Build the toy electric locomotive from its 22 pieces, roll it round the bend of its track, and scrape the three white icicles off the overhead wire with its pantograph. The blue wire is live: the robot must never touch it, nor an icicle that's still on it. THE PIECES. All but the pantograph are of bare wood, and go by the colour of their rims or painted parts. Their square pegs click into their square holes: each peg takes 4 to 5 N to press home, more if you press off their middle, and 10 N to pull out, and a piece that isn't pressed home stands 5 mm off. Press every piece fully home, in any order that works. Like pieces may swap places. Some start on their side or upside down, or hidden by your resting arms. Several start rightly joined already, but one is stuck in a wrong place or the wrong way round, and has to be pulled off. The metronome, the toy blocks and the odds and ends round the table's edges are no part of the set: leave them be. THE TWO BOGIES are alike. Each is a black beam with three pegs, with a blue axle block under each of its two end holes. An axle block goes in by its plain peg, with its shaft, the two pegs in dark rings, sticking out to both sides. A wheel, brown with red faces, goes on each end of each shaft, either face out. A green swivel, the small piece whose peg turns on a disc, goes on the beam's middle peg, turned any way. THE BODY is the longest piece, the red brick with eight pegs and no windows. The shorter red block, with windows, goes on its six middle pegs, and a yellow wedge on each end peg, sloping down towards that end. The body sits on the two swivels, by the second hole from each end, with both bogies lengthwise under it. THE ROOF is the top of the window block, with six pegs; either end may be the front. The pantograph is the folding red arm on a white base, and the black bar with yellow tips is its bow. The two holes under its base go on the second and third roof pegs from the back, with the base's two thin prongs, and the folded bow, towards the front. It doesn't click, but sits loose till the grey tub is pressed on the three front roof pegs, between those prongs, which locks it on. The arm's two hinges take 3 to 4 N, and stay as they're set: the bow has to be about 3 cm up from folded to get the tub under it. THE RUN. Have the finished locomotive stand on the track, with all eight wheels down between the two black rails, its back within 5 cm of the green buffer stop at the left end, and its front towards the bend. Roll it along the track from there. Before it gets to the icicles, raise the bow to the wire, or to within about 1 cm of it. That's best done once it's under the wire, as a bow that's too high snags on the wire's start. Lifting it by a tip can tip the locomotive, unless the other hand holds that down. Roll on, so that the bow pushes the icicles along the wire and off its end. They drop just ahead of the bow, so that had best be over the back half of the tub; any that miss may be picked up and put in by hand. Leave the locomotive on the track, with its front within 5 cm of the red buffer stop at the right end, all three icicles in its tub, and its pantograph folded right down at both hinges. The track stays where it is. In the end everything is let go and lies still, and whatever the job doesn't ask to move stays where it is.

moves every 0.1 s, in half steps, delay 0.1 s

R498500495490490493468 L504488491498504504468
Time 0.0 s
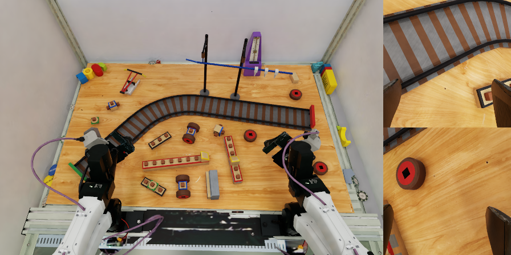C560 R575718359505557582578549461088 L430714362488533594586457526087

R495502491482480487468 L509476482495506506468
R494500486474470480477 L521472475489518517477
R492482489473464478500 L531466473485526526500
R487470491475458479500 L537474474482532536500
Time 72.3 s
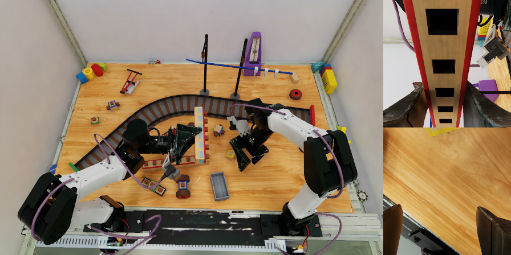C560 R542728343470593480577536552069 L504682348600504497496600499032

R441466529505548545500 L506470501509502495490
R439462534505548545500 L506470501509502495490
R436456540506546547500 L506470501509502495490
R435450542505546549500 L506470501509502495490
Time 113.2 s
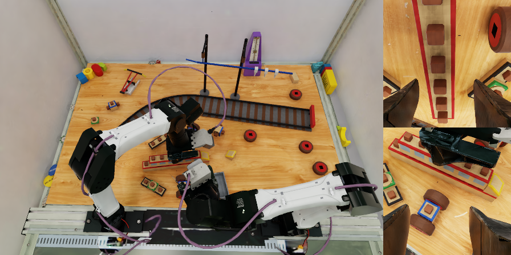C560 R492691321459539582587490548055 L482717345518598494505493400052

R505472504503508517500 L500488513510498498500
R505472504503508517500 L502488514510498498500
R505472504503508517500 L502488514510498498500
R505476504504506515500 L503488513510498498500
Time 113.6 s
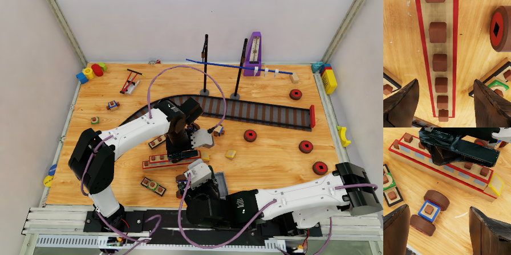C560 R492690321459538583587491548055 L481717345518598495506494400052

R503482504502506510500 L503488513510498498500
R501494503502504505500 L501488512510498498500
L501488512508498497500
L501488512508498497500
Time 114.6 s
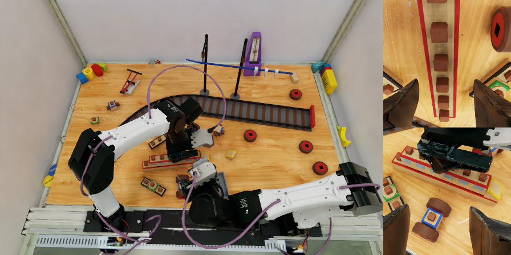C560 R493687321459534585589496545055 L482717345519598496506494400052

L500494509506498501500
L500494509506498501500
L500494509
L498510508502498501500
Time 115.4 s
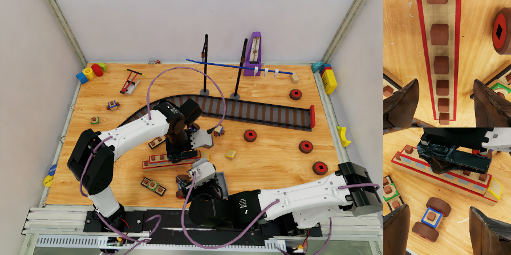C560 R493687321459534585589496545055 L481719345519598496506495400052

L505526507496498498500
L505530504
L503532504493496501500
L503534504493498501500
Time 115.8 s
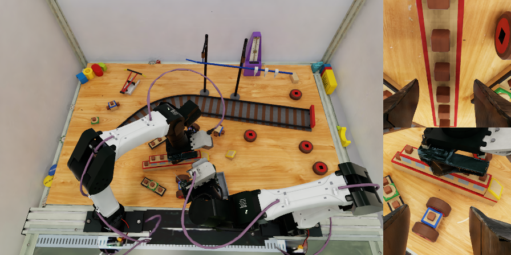C560 R493687321459534585589496545055 L481721345519598496506495400052

L503532504493496501500
L501528503494498499500
L502522501
L502518501
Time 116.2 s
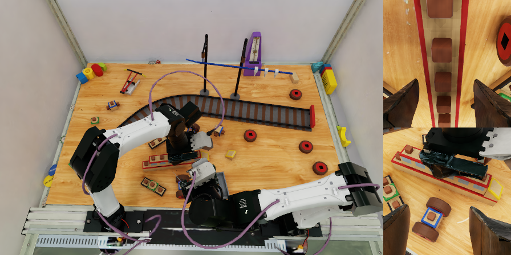C560 R493687321459534585589496545055 L481724345519598494507493400052

L504514502
L504512502
L502512501
L501512503
L501512503
L501512503
L501512503
L502512501
L502512501
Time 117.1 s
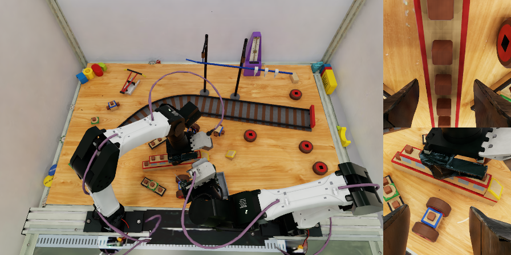C560 R493687321459534585589496545055 L481724345519598494507492401052

L502508501
L502506501
L502504501
L500504500
L500504500
L500504500
L500504500
L500504500
L500504500
hold
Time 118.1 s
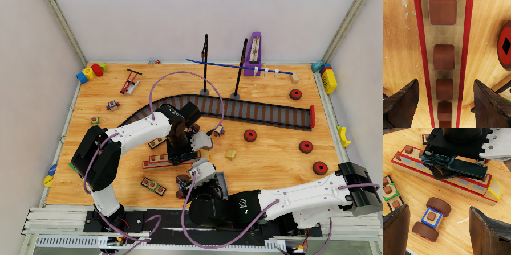C560 R493687321459534585589496545055 L481725346519598493507492401052

hold
hold
hold
L500500500500500500466
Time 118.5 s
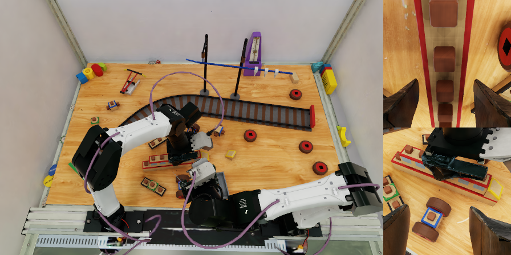C560 R493687321459534585589496545055 L481725346519598493508491401052

L500500500500500500466
L500500500500500500475
L500500500500500500488
L500500500500500500488
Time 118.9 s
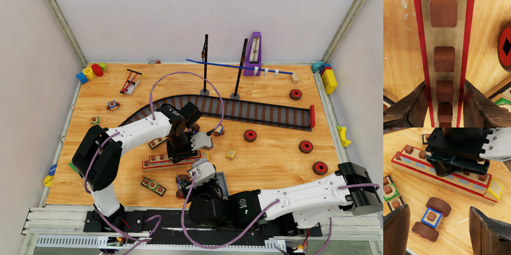C560 R493687321459534585589496545055 L482725346519598493508491401031

L500500500500500500488
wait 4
L500500500506500501490
L501502498510500503490
L501502498514500503490
L497502501519498503490
L494512495513498504490
L492522489506498505490
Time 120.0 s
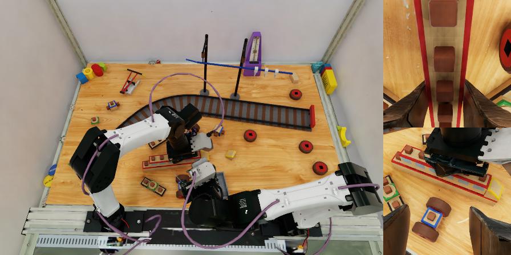C560 R493687321459534585589496545055 L482726345520598497507495400032

L489532486498498508490
L486540480493498510490
L481550475489500513490
L479558470487500514490
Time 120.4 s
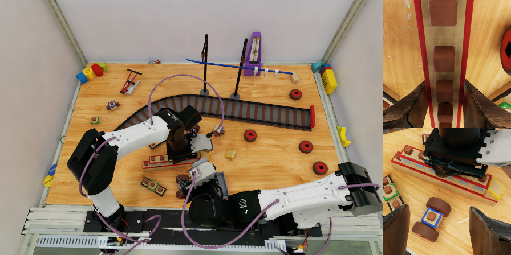C560 R493687321459534585589496545055 L482726345520598499507498400032

L477566464483500516490
L475574461480500517490
L475572461480500517490
L474578458480500519490
L473578455478500518490
L470584452477500520490
L470582452477500520490
L469588449474500521490
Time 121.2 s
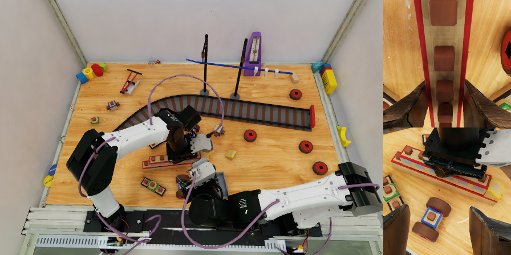C560 R493687321459534585589496545055 L482726345521598500507498400032

L467592446474500521490
L466596443472500522490
L465598440471500523490
L464592442471500523490
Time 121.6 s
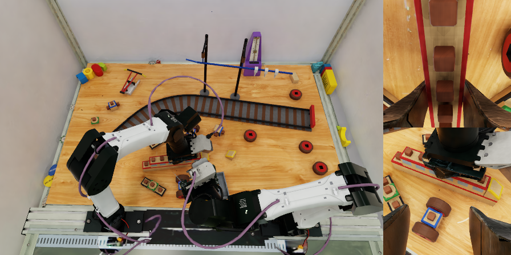C560 R493687321459534585589496545055 L482727345521598500507498400032

L500500500500500500490
L500500500
L500492504
L499498497
hold
L506490505504500497490
L513482511505500494490
L513482511505500494525
L513482511505500494525
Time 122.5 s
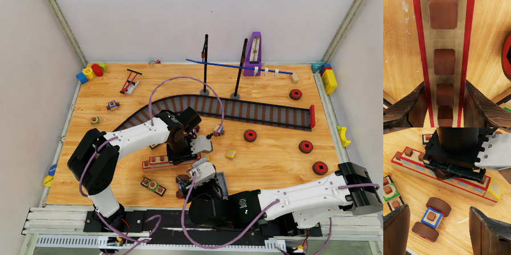C560 R493687321459534585589496545055 L482728345521598499507498400032

L513482511505500494522
L510482512505500494500
L510482512507500495500
L509484509506500496500
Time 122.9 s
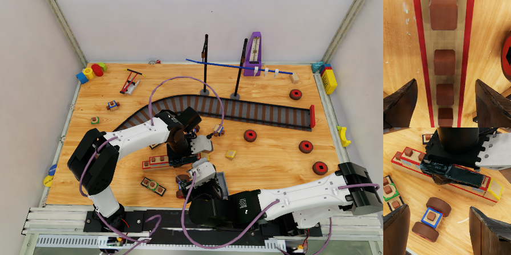C560 R493687321459534585589496545055 L482727345521598499507498400055

L507486508504500495500
L507486508
L507484508
L507484508
L505486507
L505486507
L505486504
L505486504
L505486504
L505486504
L506486505
L506486505
L505488504
L503490504
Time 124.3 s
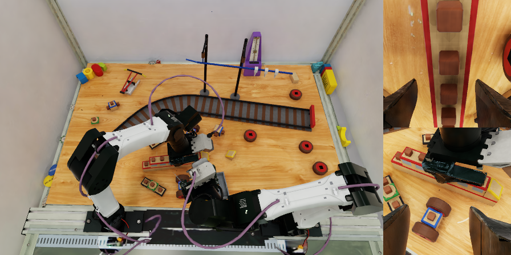C560 R493687321459534585589496545055 L483727346523597500507499400055

L503490504
L503490504
L503490504
L501492503
L501492503
L501492503
L501494503
L502494501
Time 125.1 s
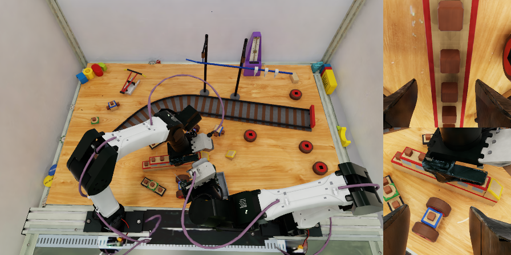C560 R493687321459534585589496545055 L483726346523597501507499400055

L501494503
L502496501
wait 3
L500482500
L500466500
L512444499503506499500
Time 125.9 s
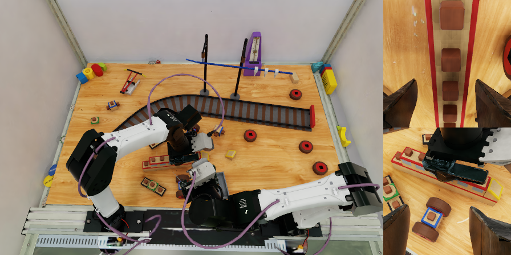C560 R493687321459534585589496545055 L483725347524597502507500400055

L520432496504510500500
L536434491505518498500
L548438484505524498500
L557444479507530499500
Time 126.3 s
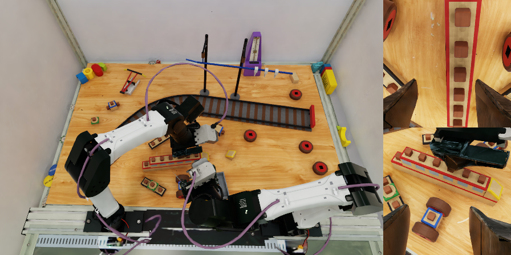C560 R493687321459534585589496545055 L488714349529596506504505400055

L561448476507532499500
L561454476507532499500
L559462475506532501500
L539486479502524505500
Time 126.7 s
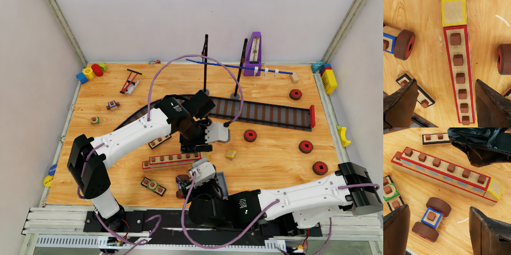C560 R493687321459534585589496545055 L499701348537593509491513401055

L545490477501526507500
L552490476501530507500
L566482475502534505500
L579494476498542504500
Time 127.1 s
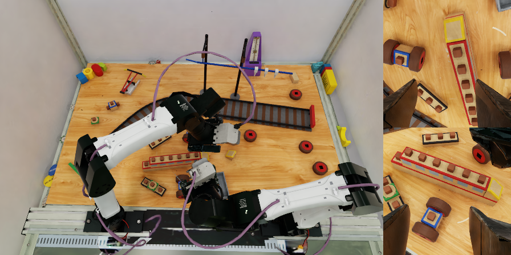C560 R493687321459534585589496545055 L507695346540591508479517404055

L583512481495548506500
L561528485493540510500
R500490500 L555556493487540514500
R500482500 L551574496484542514500
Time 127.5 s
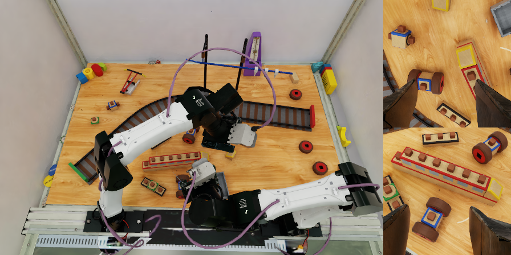C560 R493687321459534585589496545055 L519691346543590501462519409055

R500478500 L551572501483540512500
R500468500 L550588507482536514500
R497456501 L543594508482530514500
R497448501 L544596515481526511500
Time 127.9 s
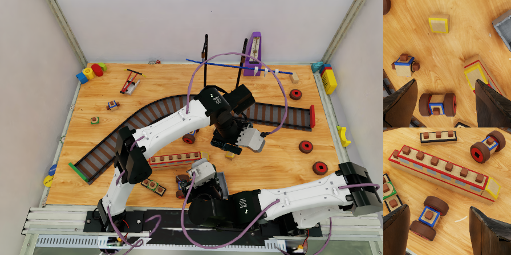C560 R493687321460535585589494545055 L527699347539591490447513416055

R497454501 L528580511484518510500
R500456500 L519576512488508512500
R502458501 L510568512489500513500
R502456501 L512564512492494512500
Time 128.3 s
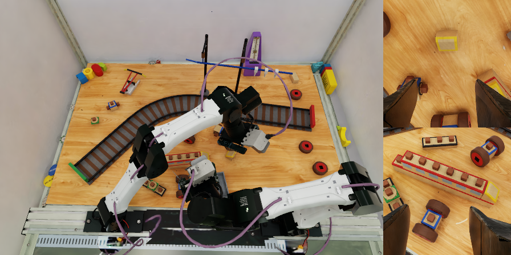C560 R493683321460535585589494545055 L533708351536592483441509420055

R502456501 L509566513493492514500
R502462501 L501562507493492514500
R502468501 L499556506493492514500
R502472501 L494552504494492513500
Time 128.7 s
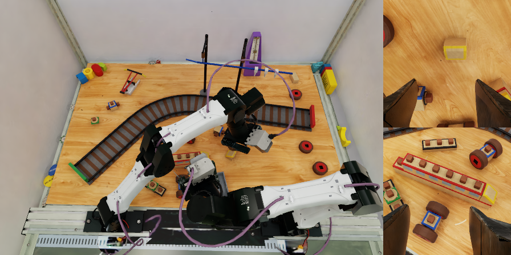C560 R493680321460535585589494545055 L536713353535592483442507419055

R502474501 L493552505495492511500
R500472500 L491556505496492513500
R500474500499500506500 L492560507496494513500
R502478501 L493558505496494512500
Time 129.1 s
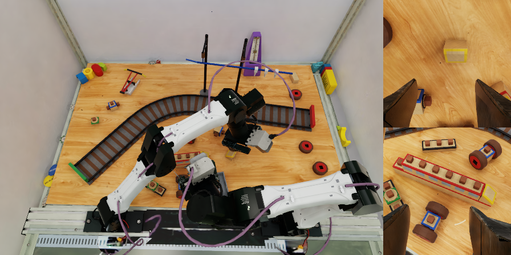C560 R493680321460535585589493545055 L536715353535592483443506418055

R502480501 L493558505496494512500
R502480501 L493554505496494512500
R502480501 L491548505496494512500
R502480501 L489546504496494512500
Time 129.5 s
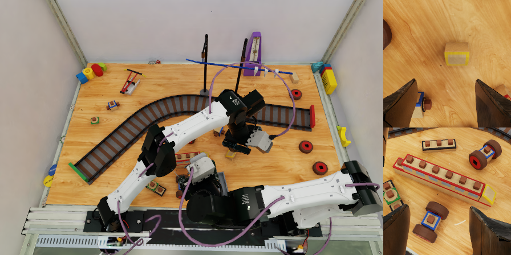C560 R493679321460535585589493545055 L537716354535592483443506418055

R500482500 L489546504496494512500
R500486500 L489546504496494512500
R500496500 L487546503496496513500
L487546503496496513500
